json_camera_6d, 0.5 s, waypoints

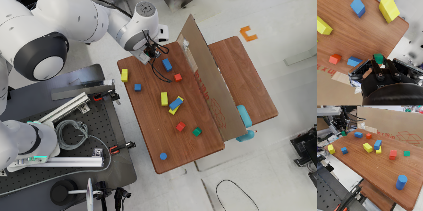R -47 -247 1082, -1 25 97, -76 -64 16, 29. Camera 1029, 0 -25 -97
{"arm": {"position": [-0.047, -0.247, 1.082], "rotation": [-0.655, 0.730, -0.198, -0.756, -0.635, 0.158], "gripper": 0.029}}

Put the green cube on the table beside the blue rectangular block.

{"arm": {"position": [-0.049, -0.239, 1.107], "rotation": [-0.653, 0.732, -0.196, -0.758, -0.633, 0.158], "gripper": 0.001}}
